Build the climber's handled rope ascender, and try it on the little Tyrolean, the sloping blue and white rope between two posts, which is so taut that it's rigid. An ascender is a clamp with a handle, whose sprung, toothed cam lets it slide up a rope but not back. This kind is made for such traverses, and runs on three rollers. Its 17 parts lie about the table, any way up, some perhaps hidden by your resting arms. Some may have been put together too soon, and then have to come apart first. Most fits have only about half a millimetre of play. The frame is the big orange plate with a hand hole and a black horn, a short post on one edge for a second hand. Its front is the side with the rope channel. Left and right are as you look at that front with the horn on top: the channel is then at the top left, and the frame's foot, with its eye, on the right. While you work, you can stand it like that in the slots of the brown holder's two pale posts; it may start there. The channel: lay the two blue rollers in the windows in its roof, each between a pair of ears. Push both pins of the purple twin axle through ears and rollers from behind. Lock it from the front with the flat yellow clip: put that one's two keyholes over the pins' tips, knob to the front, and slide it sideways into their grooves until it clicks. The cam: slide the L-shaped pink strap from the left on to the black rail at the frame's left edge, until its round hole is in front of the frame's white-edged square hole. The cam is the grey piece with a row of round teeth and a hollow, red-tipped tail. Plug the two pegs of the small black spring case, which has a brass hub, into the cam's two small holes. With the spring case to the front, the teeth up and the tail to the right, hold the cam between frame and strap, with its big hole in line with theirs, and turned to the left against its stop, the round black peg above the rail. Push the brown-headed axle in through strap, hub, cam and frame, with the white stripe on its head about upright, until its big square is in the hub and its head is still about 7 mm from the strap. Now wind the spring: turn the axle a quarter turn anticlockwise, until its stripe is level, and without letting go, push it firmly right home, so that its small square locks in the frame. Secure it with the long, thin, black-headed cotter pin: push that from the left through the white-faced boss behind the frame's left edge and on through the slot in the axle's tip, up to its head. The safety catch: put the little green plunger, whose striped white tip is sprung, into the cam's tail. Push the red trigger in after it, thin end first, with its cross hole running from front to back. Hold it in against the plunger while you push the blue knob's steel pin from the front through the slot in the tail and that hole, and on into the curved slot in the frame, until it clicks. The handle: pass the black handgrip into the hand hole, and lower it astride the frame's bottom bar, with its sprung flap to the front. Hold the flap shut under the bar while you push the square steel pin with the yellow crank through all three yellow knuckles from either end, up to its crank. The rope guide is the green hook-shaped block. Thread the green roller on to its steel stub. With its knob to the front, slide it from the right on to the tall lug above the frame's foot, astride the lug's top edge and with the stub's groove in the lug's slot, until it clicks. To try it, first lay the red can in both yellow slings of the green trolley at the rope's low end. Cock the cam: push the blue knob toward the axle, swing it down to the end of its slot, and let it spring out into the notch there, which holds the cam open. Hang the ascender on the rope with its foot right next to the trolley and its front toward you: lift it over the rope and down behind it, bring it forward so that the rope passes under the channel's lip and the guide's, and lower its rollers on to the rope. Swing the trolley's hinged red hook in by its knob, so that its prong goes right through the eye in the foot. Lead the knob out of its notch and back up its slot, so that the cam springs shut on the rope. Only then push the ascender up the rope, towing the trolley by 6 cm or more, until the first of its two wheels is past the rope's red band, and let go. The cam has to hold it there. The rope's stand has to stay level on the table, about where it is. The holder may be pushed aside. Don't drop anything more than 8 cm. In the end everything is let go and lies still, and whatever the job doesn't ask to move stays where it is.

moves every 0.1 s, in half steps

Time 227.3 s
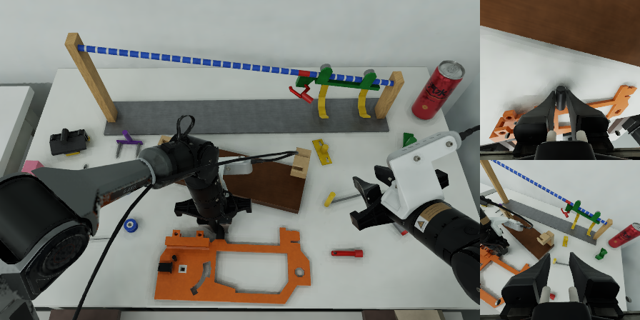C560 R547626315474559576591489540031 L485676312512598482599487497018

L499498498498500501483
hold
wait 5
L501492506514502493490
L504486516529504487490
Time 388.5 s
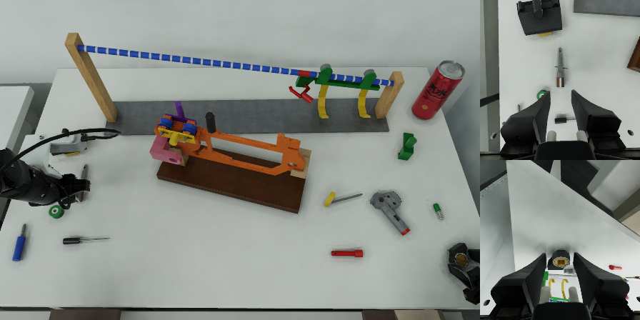C560 R603672294473581552412500453045 L409662326496595530600501507035

R501504497
R501504497
R502504499
hold
hold
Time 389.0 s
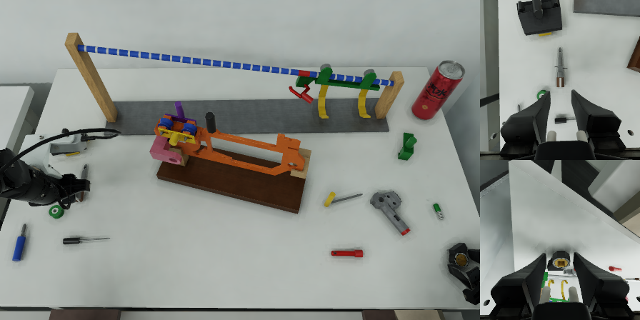C560 R603673294473581552412501452045 L409662326496595530600501507035

hold
hold
hold
R499500498501498502473 L495512516506500503500
R499500498501498502473 L492524532514498504500
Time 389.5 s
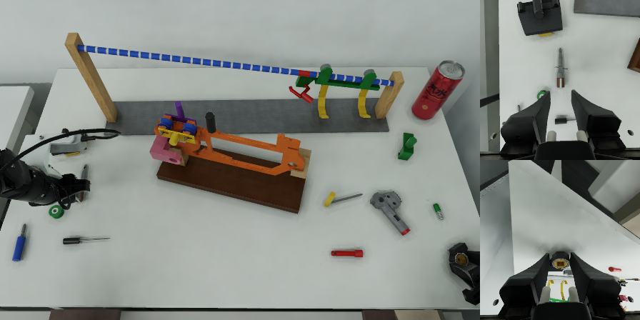C560 R603673294473581551412501452032 L408663327496595531600502507035

R500500500501498502485 L494538531509498504500
R500498500500500500489 L499546523503500501500
R494484501502498504489 L502542512
R488474502504496507489 L503534510497502499500
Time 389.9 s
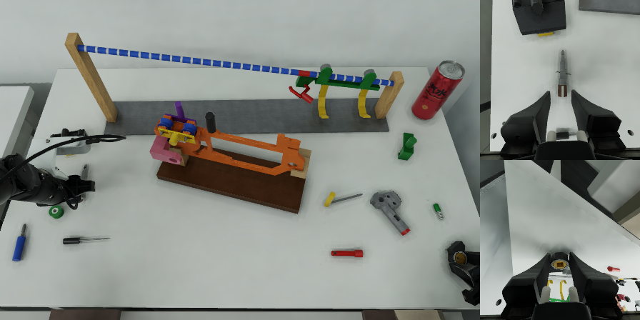C560 R602673294471581551413500451030 L408670329495595532600502509035

R487468505505496509490 L504522507
R497466504 L504516507
R504468503500500500490 L502512508
R507472501 L502510508
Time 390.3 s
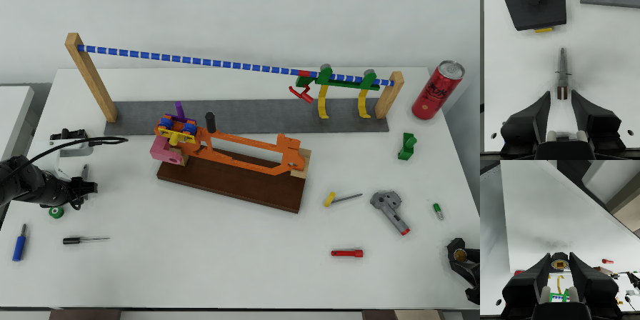C560 R600669294468580551414498449030 L408672330496595531600502509035

R509474500 L503510505
R510476502500504496490 L505510504498502501500
R513476502501504493490 L504512503
R514480501501506493490 L504510503
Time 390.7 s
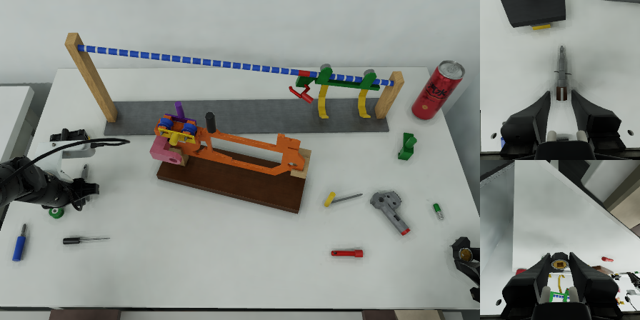C560 R601666293469581551414499450030 L408673330496595530600502508035

R512484501500504496490 L502506504
R510488502 L502504504
R508490502 L502504504
R509492504 L502504504
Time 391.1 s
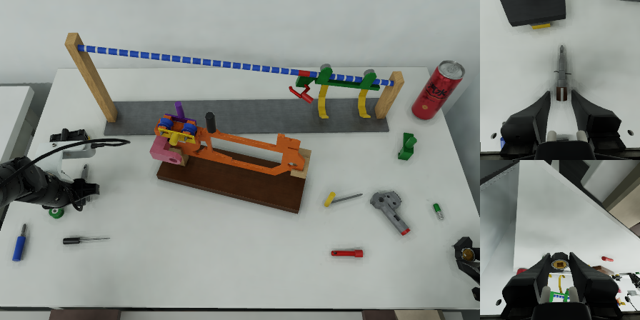C560 R601665293470581550413499450030 L408674330496595530600502508035

R509492504 L502504504
R506494503 L502502504
R504496503
hold
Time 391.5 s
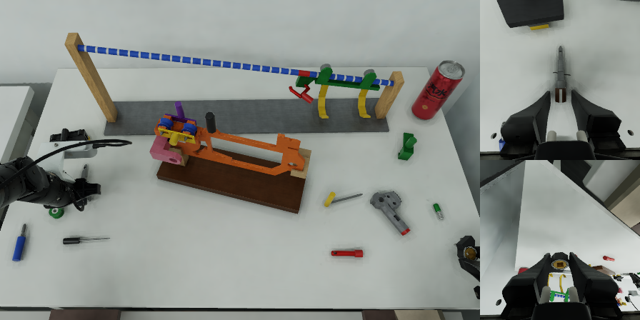C560 R602664294471581551413500451030 L408674330496595530600502508035

hold
hold
R497498504502484492490 L498500501500500500473
R494498506503466485490 L500500500500500500473
R486500507504440473490 L500500500500500500487
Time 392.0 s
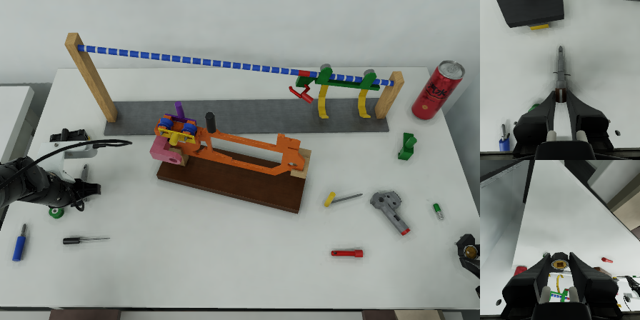C560 R602664294471582549418505443030 L408674330496595530600502508018

R479502507506422468490 L498500501500500500491
R476504506506410465490 L502492490495502498491
R476506506508404464490 L504482482489502497491
R478506505510402463490 L501468486489500497490
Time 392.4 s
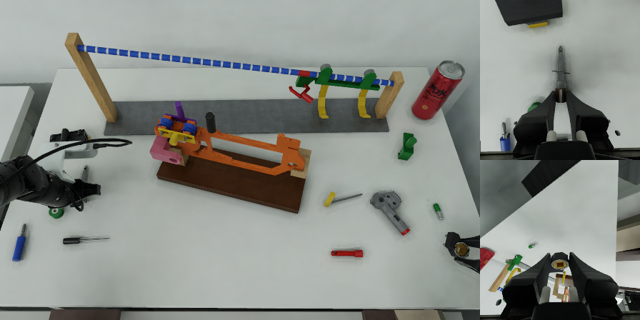C560 R599663297466586537456521412030 L409674329497596527600502507018

R480508506511400465490 L499456494495500498490
R485508506511402465490 L495450507505498502490
R487508505510402468490 L491452514511498503490
R489508506511404469490 L492466511508496502490
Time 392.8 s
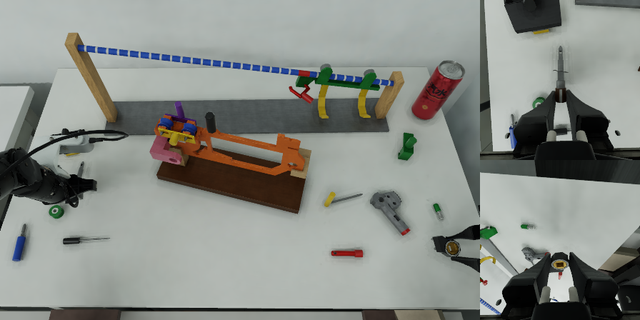C560 R595663298465590524512530405030 L409668329496596528600502506018

R490506507510404472490 L495478507
R493506508510406472490 L496484505
R494504510510406472490 L497486504
R498504513511408474490 L497486504
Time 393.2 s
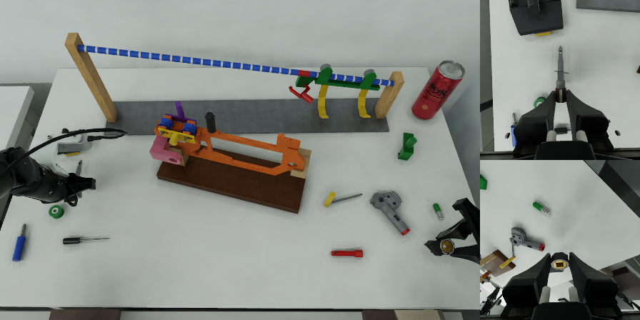C560 R592663300468594512561531427030 L408667329496596528600502508018

R499504514511408474490 L497486504
R499502516512408476490 L497490504
R500502518512406476490 L497494504
R502500521510406477490
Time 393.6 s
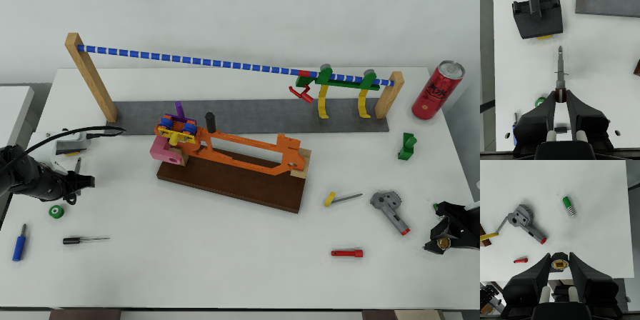C560 R590662302473596505589527462030 L408666330495595529600502508018

R501500524510404477490
R501498527512402476490
R500496530512400476490
R498494535512396476490
